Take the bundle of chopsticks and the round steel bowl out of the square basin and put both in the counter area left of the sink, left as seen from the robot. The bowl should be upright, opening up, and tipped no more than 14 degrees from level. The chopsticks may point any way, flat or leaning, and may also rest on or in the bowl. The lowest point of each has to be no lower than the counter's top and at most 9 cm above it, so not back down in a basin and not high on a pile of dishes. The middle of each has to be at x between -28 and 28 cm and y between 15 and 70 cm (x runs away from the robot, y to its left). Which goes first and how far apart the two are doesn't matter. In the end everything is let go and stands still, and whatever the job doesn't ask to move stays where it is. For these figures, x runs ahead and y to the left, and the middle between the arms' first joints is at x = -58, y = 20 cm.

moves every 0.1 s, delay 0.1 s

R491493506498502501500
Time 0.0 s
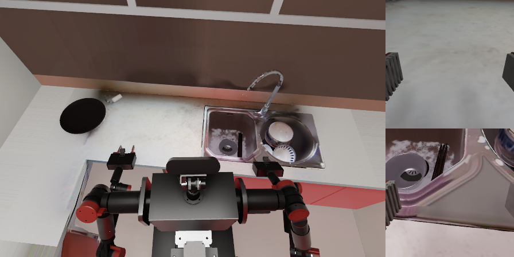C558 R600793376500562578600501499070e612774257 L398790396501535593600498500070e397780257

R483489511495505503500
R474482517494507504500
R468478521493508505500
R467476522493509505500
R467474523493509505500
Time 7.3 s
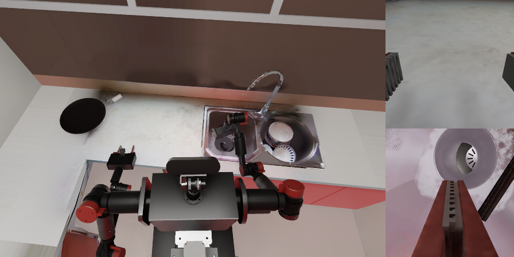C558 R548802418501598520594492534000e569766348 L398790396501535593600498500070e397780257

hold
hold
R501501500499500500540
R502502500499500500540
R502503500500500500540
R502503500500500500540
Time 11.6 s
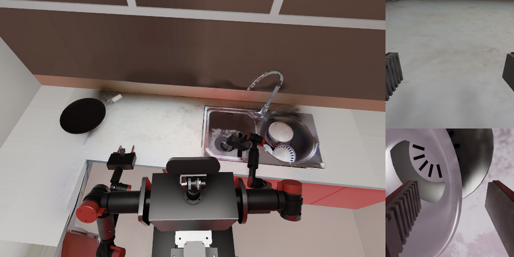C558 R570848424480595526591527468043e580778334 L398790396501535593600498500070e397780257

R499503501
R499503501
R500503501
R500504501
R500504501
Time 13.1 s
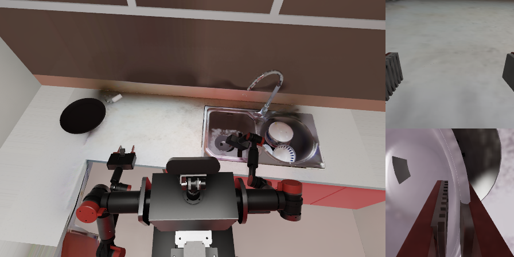C558 R569850426480594527590529468006e580777335 L398790396501535593600498500070e397780257

hold
hold
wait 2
R501489499
R502479498
R502468497
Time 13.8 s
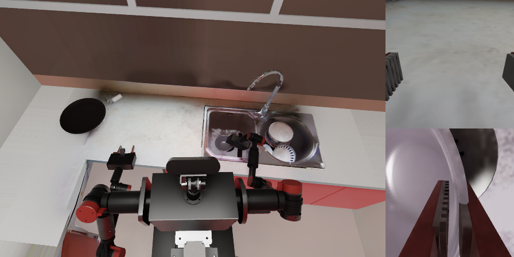C558 R570847425480594527590528468005e580777335 L398790396501535593600498500070e397780257

R502459498
R502455498
R502452498
R502450499
R503451498
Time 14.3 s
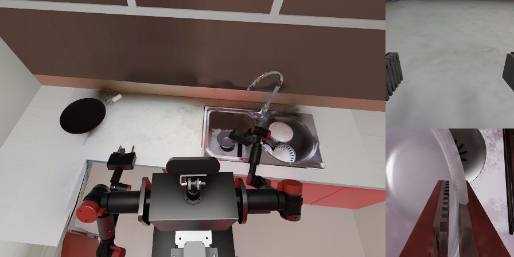C558 R572825423480595526590528468005e579776338 L398790396501535593600498500070e397780257

R503451498
R502450498
R498450499
R493452499
R483459500
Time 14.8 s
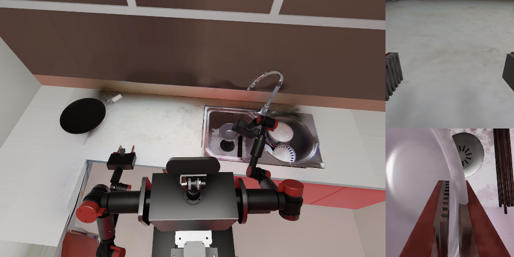C558 R572798422480595526590528467005e578769346 L398790396501535593600498500070e397780257

R475465501
R475473501
R479481501
R489491501
R497497500
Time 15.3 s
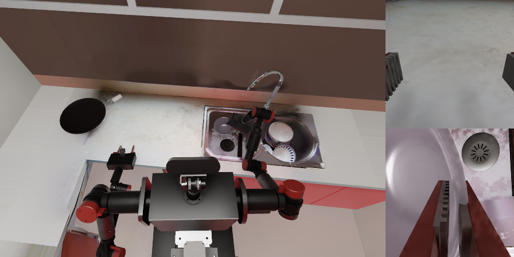C558 R561783422480594526590528468005e572762353 L398790396501535593600498500070e397780257

hold
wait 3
R493502503e496499500
R473507511500501501496e486496499
R447512518500502503496e475491498
R423515519500501503496e465487496
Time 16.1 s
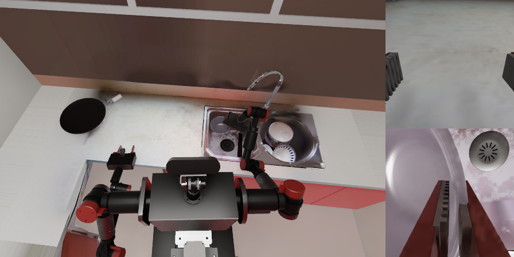C558 R553786425479594526589529466005e567760352 L398790396501535593600498500070e397780257

R406517515501500503496e460484493
R398518506502499503496e459483490
R397516496502498504496e461482488
R408513489502497503496e467483488
R428509485502498502496e475487489
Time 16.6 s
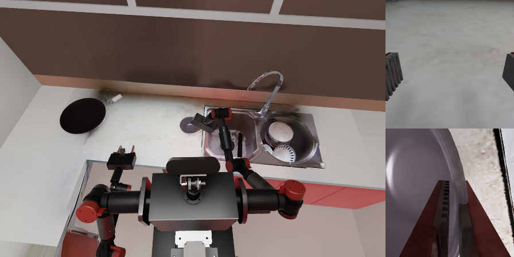C558 R503795429473592528587535466005e549752348 L398790396501535593600498500070e397780257

R456506488501498502496e485493492
R484502495e494497497
R498500499
hold
hold
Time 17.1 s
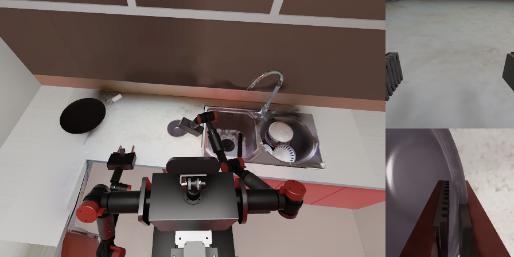C558 R487797425471591529587538469005e542749345 L398790396501535593600498500070e397780257

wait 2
R500505501
R500510500
R500509500
R500507500
R500503500500500500528
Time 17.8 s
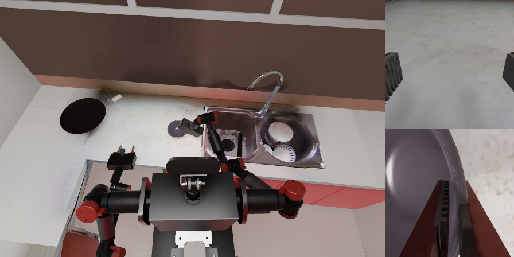C558 R487799426471591529587538469005e542750345 L398790396501535593600498500070e397780257

R500500500500500500528
R500500500500500500520
R500500500500500500508
hold
hold
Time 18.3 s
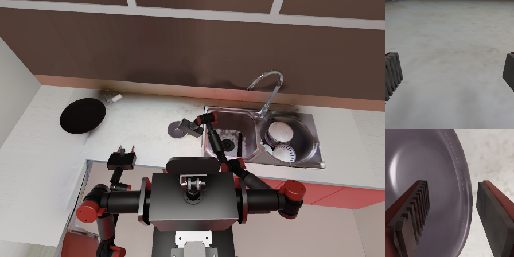C558 R487800425471591529587538469031e543750345 L398790396501535593600498500070e397780257

hold
R504488496
R508476492
R518470492502500497512
R528466494505499494512e507508501
R535470496507498491512e512510503
R541475500509497489507
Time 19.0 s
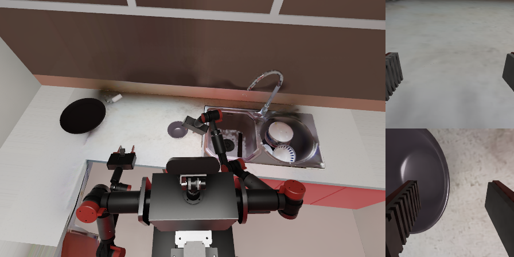C558 R496785423476591534590534472045e544752344 L398790396501535593600498500070e397780257

R543475501509497489510
R542475500508498489507
R541475500508498489511
R541475501509498489508
R535479500507498491508
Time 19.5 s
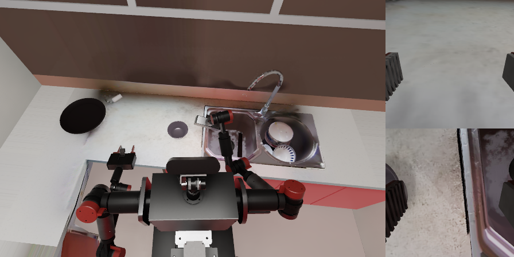C558 R519771423493587548596518481064e550756346 L398790396501535593600498500070e397780257

R529484500506498493505
R517491501503500496500
R504498501
hold
hold
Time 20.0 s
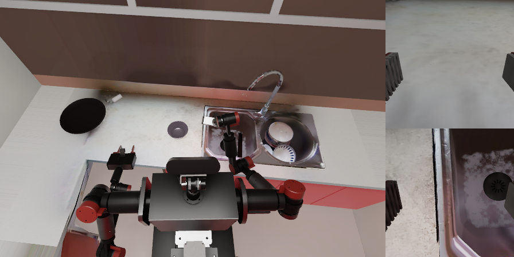C558 R529766423499584554598511484069e555758348 L398790396501535593600498500070e397780257

hold
R506510504499499499500e504504500
R522538514495499496500e516512499
R544573521490500493500e529521497
R566603519486500492500e541528493
R580618508484499493500e547530488
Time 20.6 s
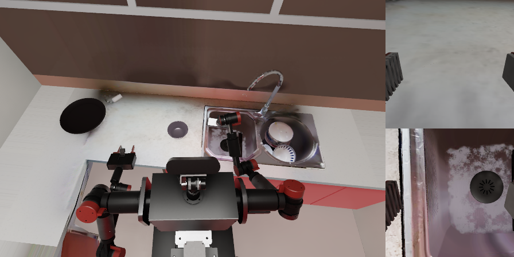C558 R542788429505589545599502484069e563764347 L398790396501535593600498500070e397780257

R590623492483500493500e550529483
R588612478485502495500e547524481
R574587473489502497500e538518482
R546551479493501498500e523510488
R519520491497501499500e509503496
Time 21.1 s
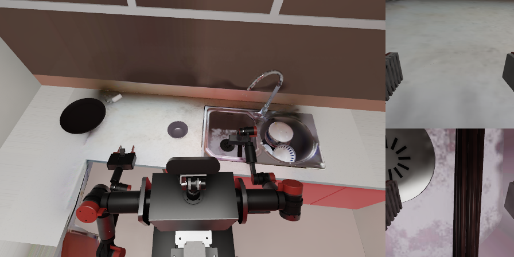C558 R583843423515597520598488485069e585776339 L398790396501535593600498500070e397780257

R503503500
R500500500
hold
hold
R500506501
R501512501
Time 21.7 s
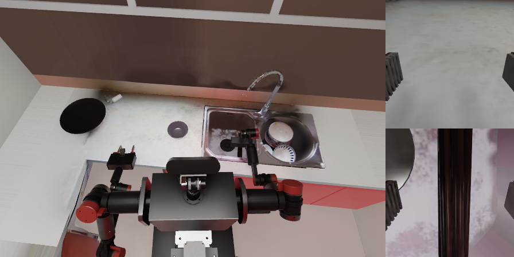C558 R586846422515597519598487485069e587777338 L398790396501535593600498500070e397780257

R501513501
R501513501
R501514501
R501513501
R501513501
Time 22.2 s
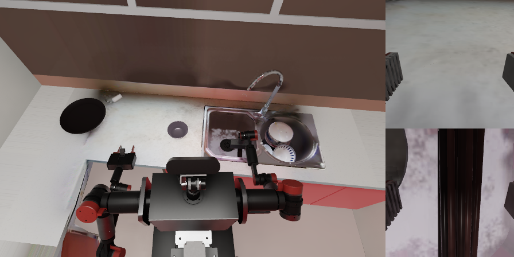C558 R586853422515597519598488485069e587777338 L398790396501535593600498500070e397780257

R501513501
R501507501500500500460
R501501500500500500460
R500499500500500500460
R500500500500500500460
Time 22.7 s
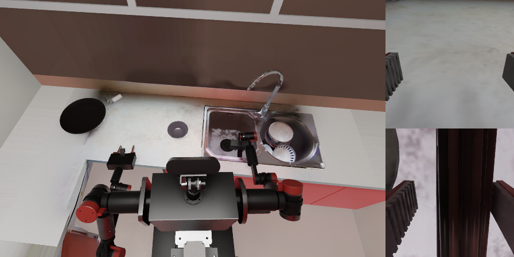C558 R586857423515597519598488485042e587776339 L398790396501535593600498500070e397780257

R500500500500500500464
R500500500500500500468
R500500500500500500468
R500500500500500500468
R497485500
R495470499
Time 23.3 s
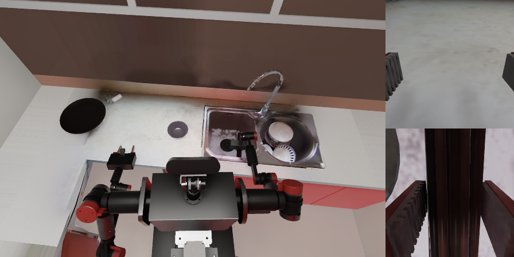C558 R586856422515597519598488485033e587776339 L398790396501535593600498500070e397780257

R493458499
R491451499
R490450499
R491448500
R491449498
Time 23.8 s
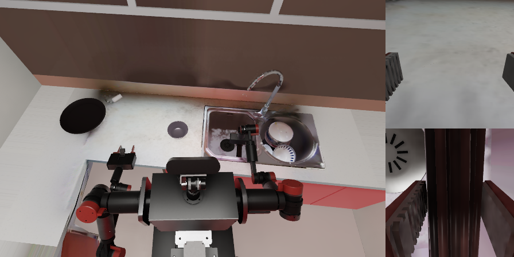C558 R582832422515597519598488484033e585775341 L398790396501535593600498500070e397780257

R491449498
R489449499
R488450499
R480454497
R472457495
